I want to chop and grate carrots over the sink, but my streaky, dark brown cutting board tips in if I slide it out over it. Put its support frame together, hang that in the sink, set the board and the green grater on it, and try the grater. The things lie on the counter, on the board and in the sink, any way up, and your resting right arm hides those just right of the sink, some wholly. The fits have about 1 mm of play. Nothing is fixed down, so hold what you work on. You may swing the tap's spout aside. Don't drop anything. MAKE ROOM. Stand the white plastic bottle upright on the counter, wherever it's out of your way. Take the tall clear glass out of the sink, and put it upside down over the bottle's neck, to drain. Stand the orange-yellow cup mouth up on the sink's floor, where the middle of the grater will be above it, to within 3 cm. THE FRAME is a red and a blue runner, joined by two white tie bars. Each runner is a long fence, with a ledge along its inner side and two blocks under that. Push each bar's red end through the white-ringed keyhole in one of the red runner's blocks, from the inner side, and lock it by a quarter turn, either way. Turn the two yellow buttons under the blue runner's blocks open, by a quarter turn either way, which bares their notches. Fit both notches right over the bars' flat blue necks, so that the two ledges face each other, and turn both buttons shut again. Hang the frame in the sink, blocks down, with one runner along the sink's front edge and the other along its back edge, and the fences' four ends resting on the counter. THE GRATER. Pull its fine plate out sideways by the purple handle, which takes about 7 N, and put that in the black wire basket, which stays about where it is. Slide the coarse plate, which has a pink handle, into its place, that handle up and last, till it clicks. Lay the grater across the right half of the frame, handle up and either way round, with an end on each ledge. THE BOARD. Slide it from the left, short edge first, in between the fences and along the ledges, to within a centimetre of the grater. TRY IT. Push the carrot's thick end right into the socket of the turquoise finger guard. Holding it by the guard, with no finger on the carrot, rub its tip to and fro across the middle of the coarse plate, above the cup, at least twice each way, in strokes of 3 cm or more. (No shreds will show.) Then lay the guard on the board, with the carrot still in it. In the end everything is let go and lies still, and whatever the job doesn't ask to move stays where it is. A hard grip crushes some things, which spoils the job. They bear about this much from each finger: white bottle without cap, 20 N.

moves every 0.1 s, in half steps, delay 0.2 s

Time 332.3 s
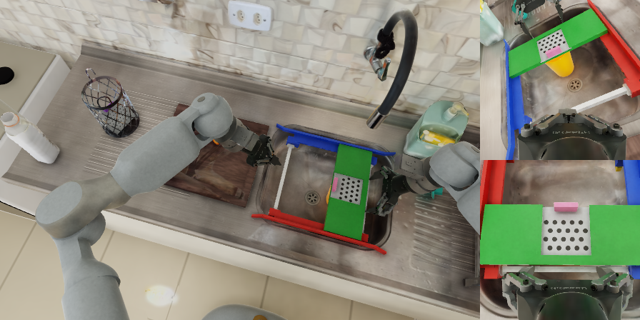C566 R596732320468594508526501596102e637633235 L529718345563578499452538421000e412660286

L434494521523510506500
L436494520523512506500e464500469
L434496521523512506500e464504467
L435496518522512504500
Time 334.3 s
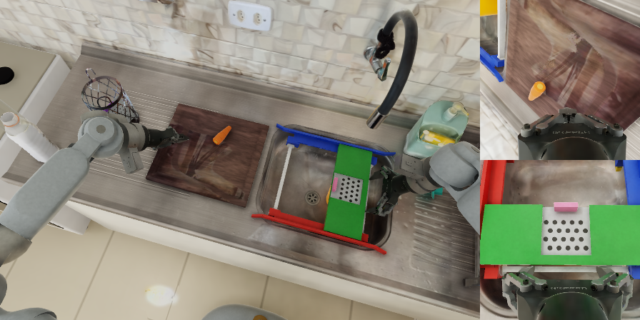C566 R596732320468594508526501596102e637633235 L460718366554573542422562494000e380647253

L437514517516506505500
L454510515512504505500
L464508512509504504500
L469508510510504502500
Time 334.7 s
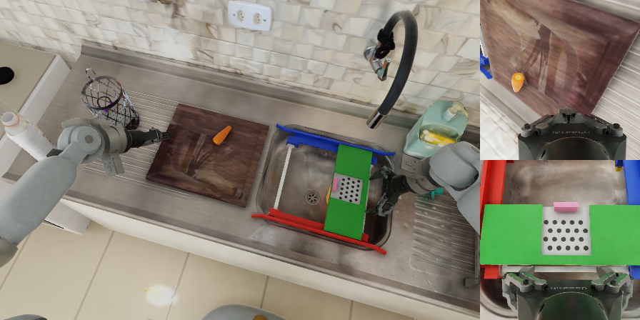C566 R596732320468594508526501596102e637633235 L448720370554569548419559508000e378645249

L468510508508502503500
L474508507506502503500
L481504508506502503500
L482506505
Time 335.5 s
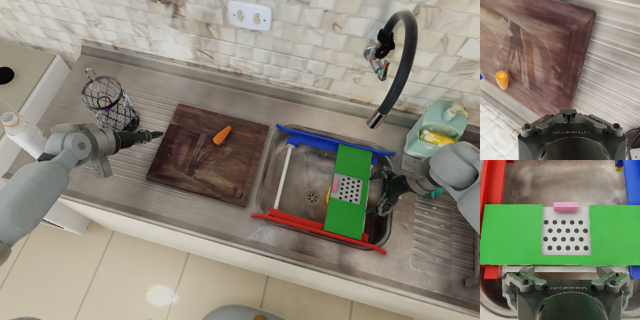C566 R596732320468594508526501596102e637633235 L440722372555565552418555517000e377644248

L490502503
L494502501
hold
hold
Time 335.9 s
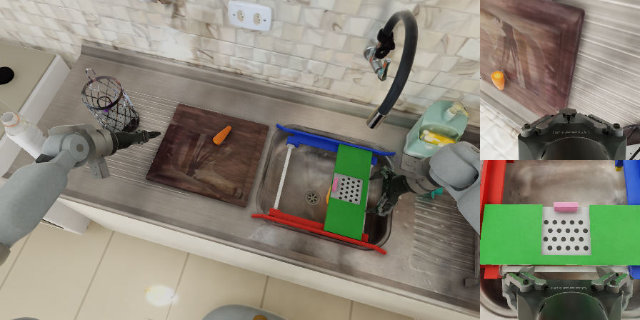C566 R596732320468594508526501596102e637633235 L438723373554565553418554518000e377643247

hold
L501524502
L505548502
L513542495
L515516494
L532504488
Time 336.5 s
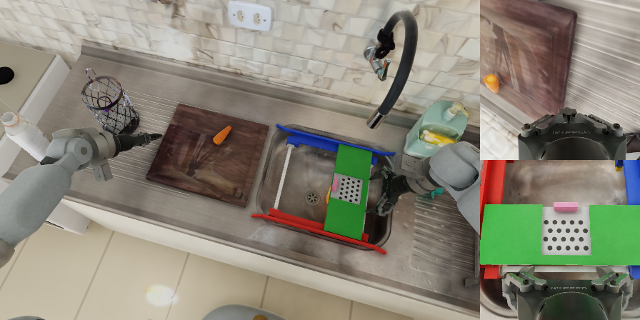C566 R596732320468594508526501596102e637633235 L438728373554564554418554518000e378645248

L552504479
L569504473
L573504471
L570504470
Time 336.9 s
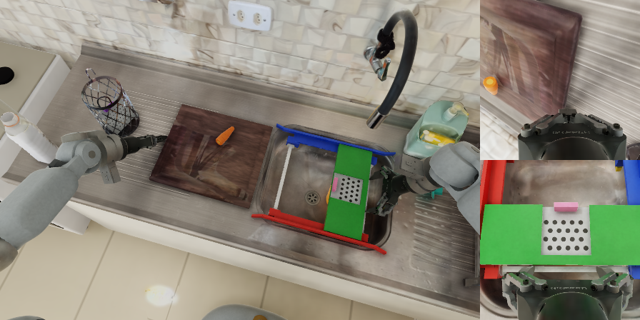C566 R596732320468594508526501596102e637633235 L444729372553565555417553517000e378645248

L570504470
L572504469
L572504469
L578504468
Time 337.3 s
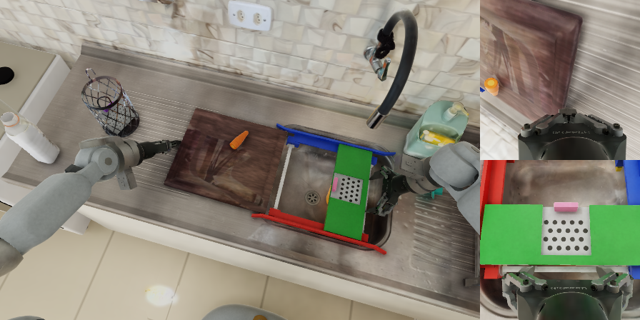C566 R596732320468594508526501596102e637633235 L455729368553565555417553517000e378645249

L583504470
L566504474
L566504474
L569504477
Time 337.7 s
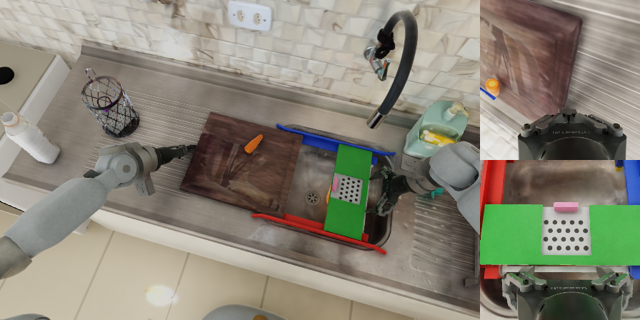C566 R596732320468594508526501596102e637633235 L468729363553565555417553518000e379647250

L564504475e509530509
L565504473499506498500e508532507
L552504479
L560504477
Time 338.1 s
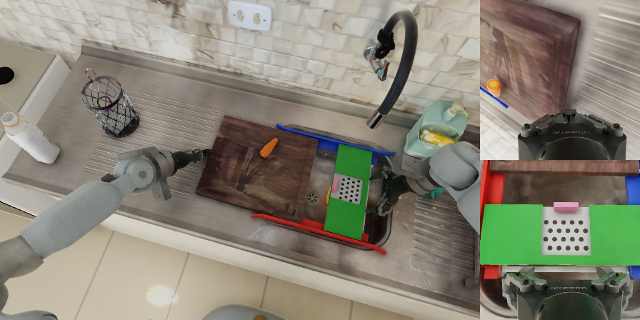C566 R596732320468594508526501596102e637633235 L478729360554564555417553518000e380651252

L542504480
L533504485
L529504487
L535504484
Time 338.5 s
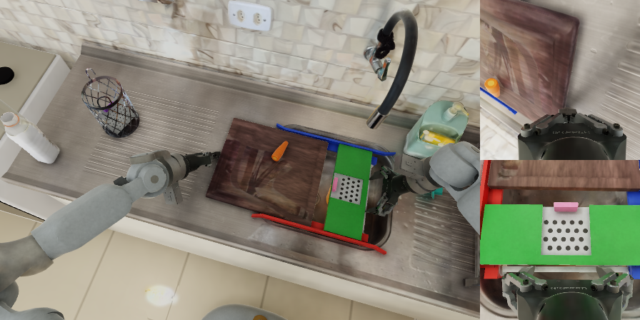C566 R596732320468594508526501596102e637633235 L486729358554564555417553519000e382655254

L530504484
L527504486
L523504488
L523504488
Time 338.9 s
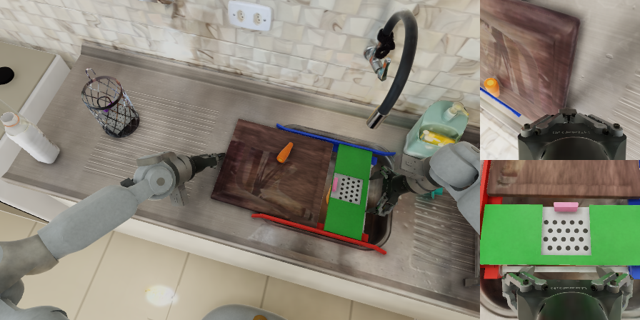C566 R596732320468594508526501596102e637633235 L490729357554564555417553519000e383656255

L521504489
L521504489
L517504489
L513504491
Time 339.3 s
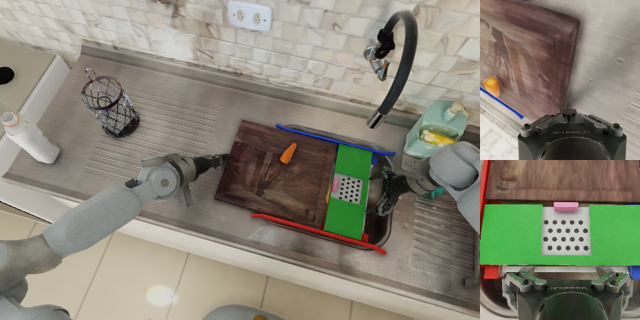C566 R596732320468594508526501596102e637633235 L492729356554564555417553519000e383658256

L511504492
L510504493
L509504491
L509504491
L508504494
L504502495
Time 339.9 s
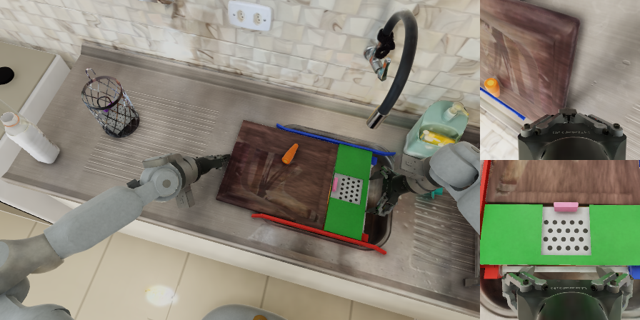C566 R596732320468594508526501596102e637633235 L493729356554564554418553519000e384658256

L504502495
L503504496
L503502496
R512478498499500498460 L507478501499504503500
R523454497497500495460 L511454503498506505500
R541452505496502484460 L533442516501512511500
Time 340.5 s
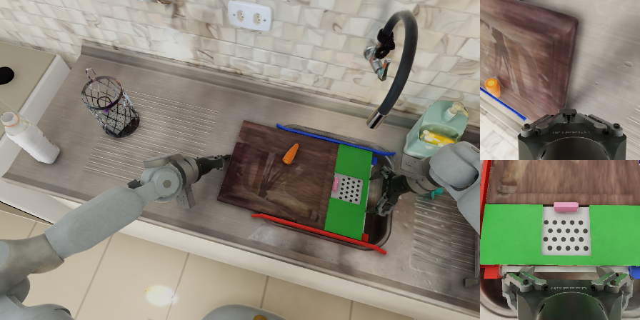C566 R596732320468594508526501596097e637633235 L494729355554565553417553519000e384659257

R552466509493502474476 L556440525501520515500
R542478507492500477487 L550456526500516513500
R543482509493500474495 L544460531502514517500
R555488510490502469500 L552468525500520522500
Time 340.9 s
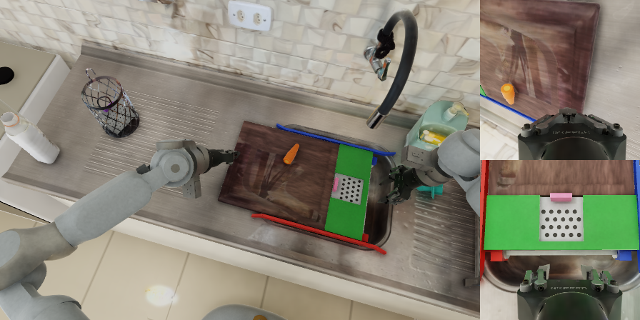C566 R603725320478597504527502596053e635627236 L501722354554571546416547526000e388661263

R536492508493502479500e465462532 L543470521502514512500
R540490511492502477500e459460533 L537478519502512517500
R562488510489502467500 L546484514501518527500e562460571
R564484514489502463500 L574474511498522526500e576408589
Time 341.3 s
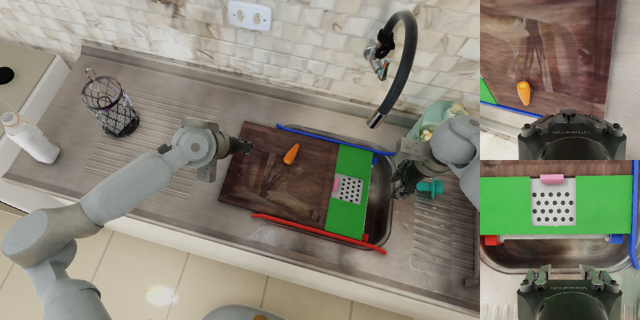C566 R610722322494600499528503596049e630621242 L512716357551577540415537537000e399664274

R563486512489502463500 L559482517498518530500
R538490507495502478500e453472531 L531492515501510520500
R533492507494502480500e452474530 L527494513501506520500
R548486506493500474500 L533502507498504522500e573418540
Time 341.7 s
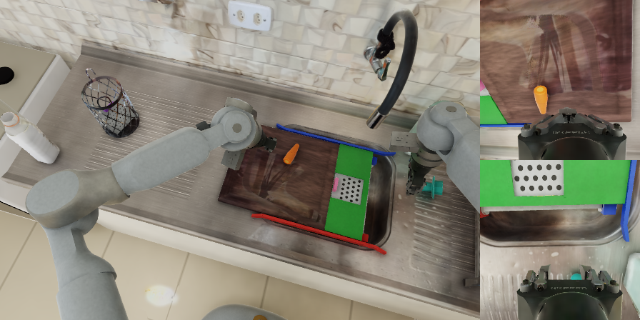C566 R623719324519598491530503595049e619616251 L526715356539587530416520551000e416648291

R539490509492500477500 L552490504499508519500
R522496504495502487500 L519492515500502513500
R518498504497502490500 L513496511501498511500
R519498501497500490500e470492516 L516496509500498509500
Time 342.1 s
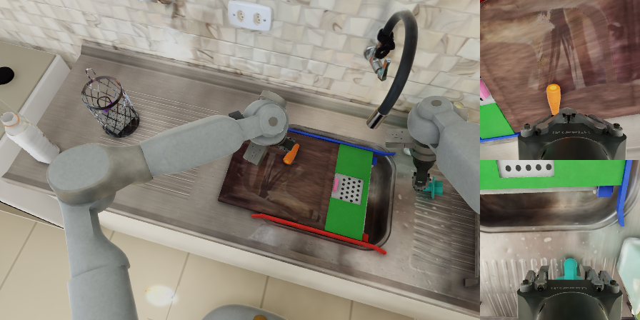C566 R629716325533594487531503595049e610613256 L533716355529592526417511555000e429635298

R517498502497500490500e468490517 L524496503497500508500e548456509
R520494503497500490500 L515494508499500507500e541456505
R514494504498500492500 L511492512
R510498502497500495500 L509494509499498503500
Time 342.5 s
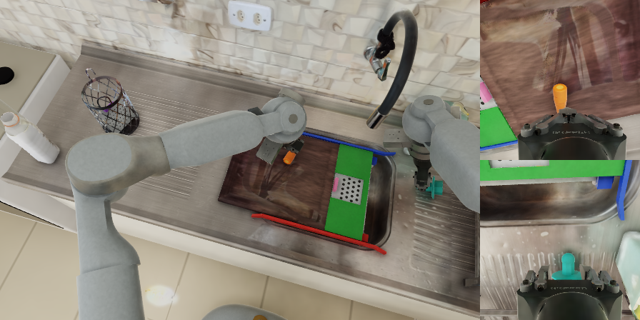C566 R632716326539591485532503595049e606613259 L537717354523594524417506556000e438628300

R506502499497500495500 L510496506500498504500e530470500
R511500499 L512492510502500504500
R509500500497502495500e481496508 L511494508500500504500
R506500499e480496509 L506494508e524474499
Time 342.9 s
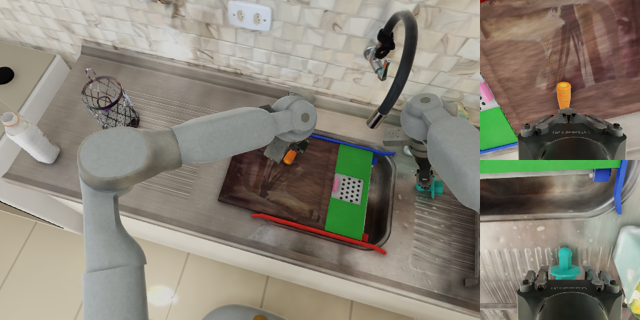C566 R634715326542589484532502595049e604613260 L540717354519595523417503556000e444623300

R504500503 L505490509
L498492510
L499494507
L501492506
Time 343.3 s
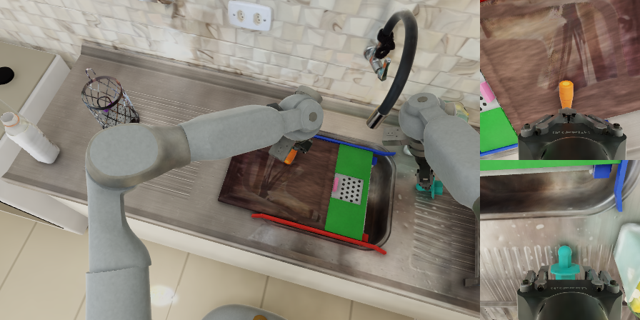C566 R635715326544588482533503594049e601613261 L541718354517596522418502557000e448619300

L502492508
L501494506
L500496504
hold
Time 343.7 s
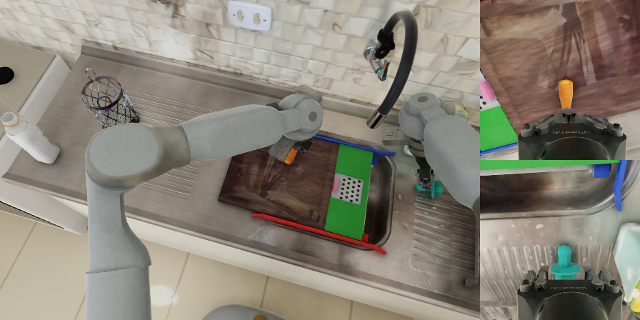C566 R635715326544588482533503594049e601613261 L541717354517596523417502556000e448619300

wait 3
R507508496501496502500 L498496501500496500540
R512516493 L498492501500494500540
R513526491 L502510504500498500539
R511532494 L504532503500500500520e516494501
R506526494 L504530498498500501508e518488500
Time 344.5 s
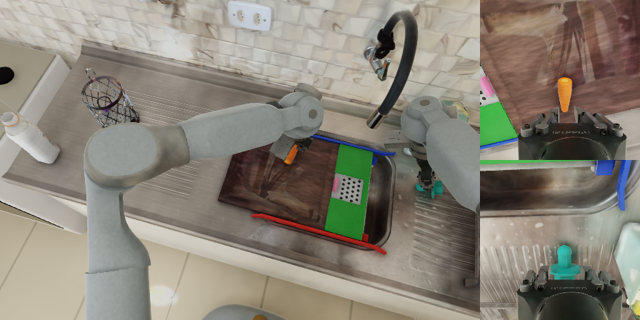C566 R637717326544588484531502595049e603614261 L541716355517596524416502554032e448618300

R507516496 L500524500
R506512499 L503520505
R505514497 L502528499
R505512497 L501526497e515490499
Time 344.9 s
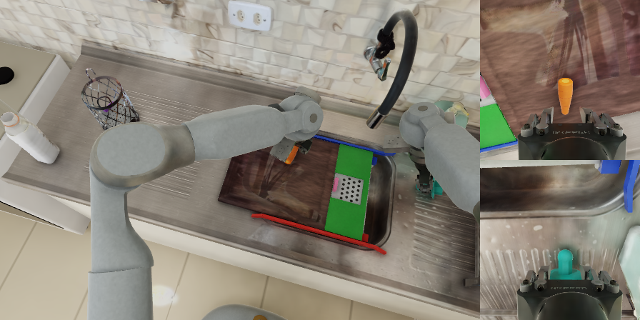C566 R638721325543589483531503595049e603616261 L541720356517596524416502554045e450618300

R506508499 L504520498e517482498
R506508499 L499514503
R504508500 L498514501
R504508498 L500516500
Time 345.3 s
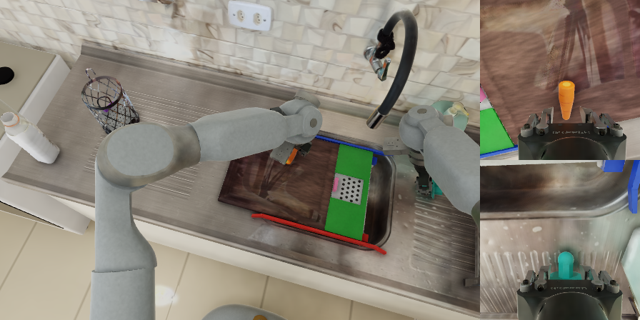C566 R639724325543589483531503595049e604617261 L542724356517596523416502554045e453617300

R504506498 L501518497e515488499
R504504498 L501512497e514484497
hold
hold
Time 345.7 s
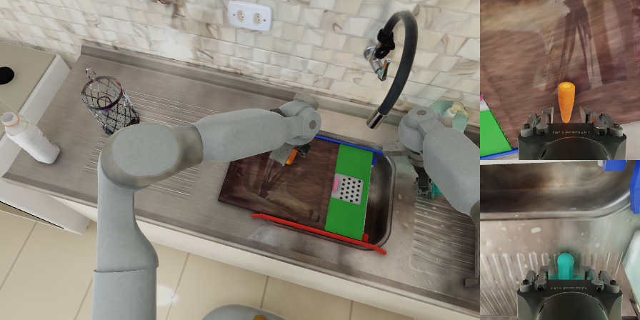C566 R639725325543589483531503595049e604618262 L542727356518596523416502554045e454617300

L501504497
L501504497
hold
R500500500500498500460 L501502497500500500460
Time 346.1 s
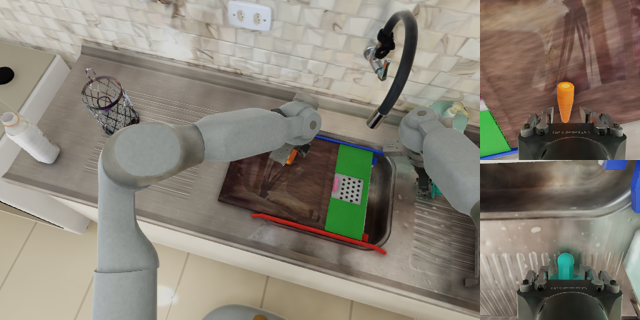C566 R640726325543589483531503595049e604619261 L542727357517596524416502554045e455616300

R500500500500498500460 L501502497500500500460
R498500501500500500463 L501502497500500500465
R498498501500500500477 L499500498500500500479
R498498501500500500477 L499500498500500500479
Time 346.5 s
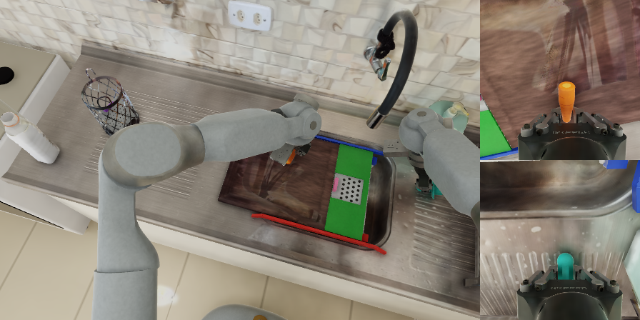C566 R640726325544588483531503595024e604618261 L542727357517596524416502554021e455616300

R498498501500500500477 L499500498500500500479
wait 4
R493476499502500504490 L499494498
R487454500505500509490 L500486496499498498490
R467446502513500520490 L501474493498496496490
R448454500518500529490 L501464493497494495490
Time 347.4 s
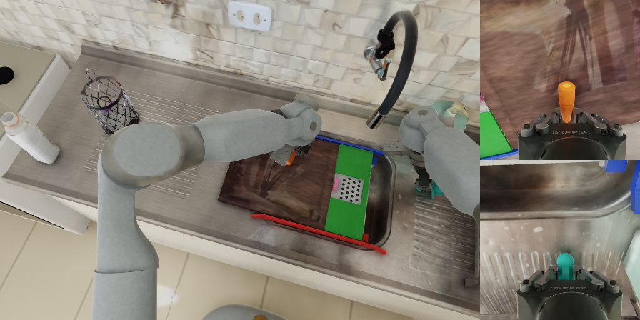C566 R638723325542589484531503595024e605616260 L542726356517596523416502553021e455615300

R463474499510500519490 L505472497e500472491
R461478498510500519490 L503480480493490490490e488474490
R444478498515500528490 L500484457484480483490
R441466500520502534490 L495486455479476482490
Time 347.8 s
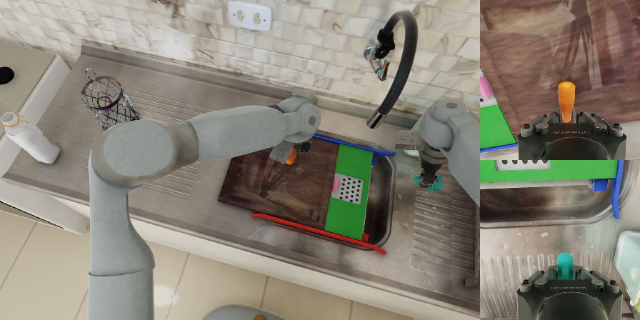C566 R631716325528596492531499595024e613607252 L542721353520596521413507550021e452612299

R439468500520500534490e546474442 L496488459477476483490
R436470498520500533490e543480444 L498488467477476483490
R440468498519500531490 L496488475477478483490
R438470499518500534490 L496490480475478484490
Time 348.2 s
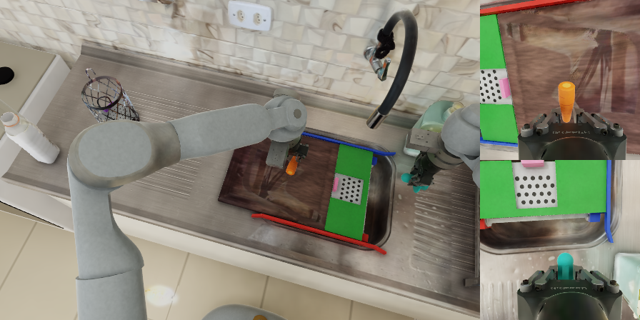C566 R620711325507600504533494594024e621604243 L541720345528595511409522534021e446610298

R438470499519500535490 L497492481474478484490
R438468499520500534490 L495492487474478484490
R437468497520500533490 L495490491475478486490e467534502
R436468498518500534490 L494492494473478487490e470538502
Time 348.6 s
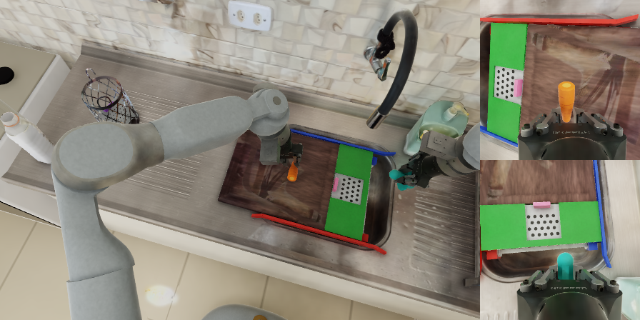C566 R606705325481596519535489593024e632604230 L541717339539592498409539510021e438613297

R434468499518500534490 L501490493472478485490
R437472497518502534490 L498490496472478485490
R436474495519500535490 L498492496473478487490
R437476497519500535490 L497494499473478487490e475542500
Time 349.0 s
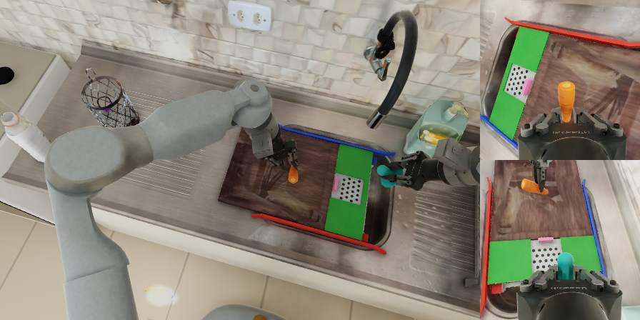C566 R595700326462587530538485591024e639608221 L540716337548587487412547490021e433619297

R437476497518500534490 L500492500473478487490e472548499
R436476495518500534490 L500492500472476485490
R436476495518500534490 L503492501473476487490
R438480494518502534490 L500494500471478488490
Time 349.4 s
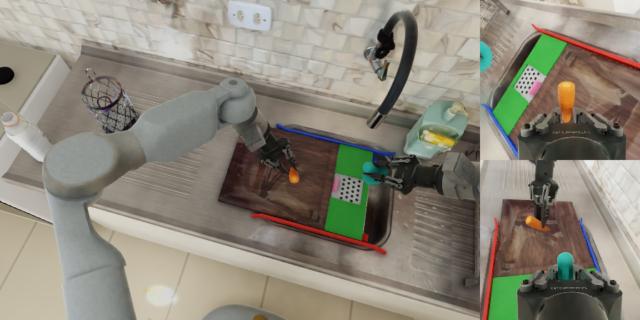C566 R580693326440568543543482588024e645617213 L540714335560577477422550463021e428627297

R436480495518502534490 L502494499471478488490e479544495
R437484492518500534490 L502496504473478487490e476548492
R436484495518500534490e509552495 L504492500472478485490
R438488494515500533490e505554502 L504492500473478487490
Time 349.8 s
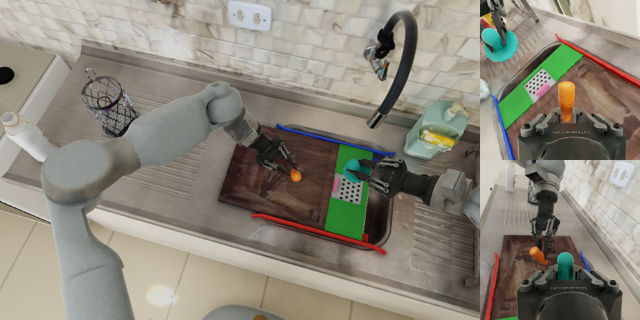C566 R569689326428548551548481586024e647623209 L540713335569567473432547444021e425632296

R436490495516500535490 L503494501473476487490
R437494497516500535490 L504496498473476487490
R438500494515500533490 L503496496473478487490e475540486
R461504495509500520490 L504496498485488492490e485530490
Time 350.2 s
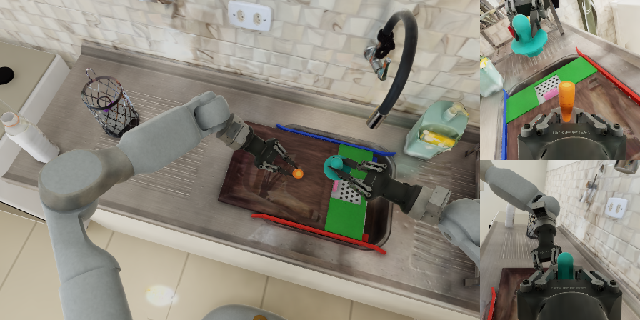C566 R554685327419519556553482583024e648634210 L541711335581553473449538423021e420639294

R466508495507500517490 L503494496486490491490
R466500500510502519490 L505490497484488491490
R462510497508500519490 L501500497483488493490
R477508499507500512490e494544510 L502498499490492494490
